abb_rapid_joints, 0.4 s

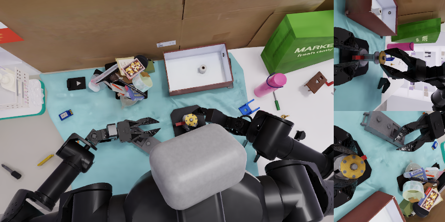R joints 15 -56 21 -152 -26 56 16, 248 -72 124, 28 61 -74, 91 -42 1, 50. L joints 14 57 -30 -106 25 -20 -44, 241 72 118, 9 -96 -25, -100 -9 0, 21. Camera 139 44 1116, 16 -2 -99, -12 -99 0
T_ROB_R: MoveAbsJ [15.3,-55.7,21.3,-151.8,-25.9,56.4,16.0], vmax, fine, tool0;
T_ROB_R: g_MoveTo 49.9;
T_ROB_L: MoveAbsJ [14.4,57.0,-30.4,-106.2,25.5,-19.6,-43.9], vmax, fine, tool0;
T_ROB_L: g_MoveTo 21.3;

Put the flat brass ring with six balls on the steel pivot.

T_ROB_R: MoveAbsJ [14.9,-56.4,22.5,-150.7,-25.9,54.9,15.5], vmax, fine, tool0;
T_ROB_R: g_MoveTo 8.5;
T_ROB_L: g_MoveTo 22.5;
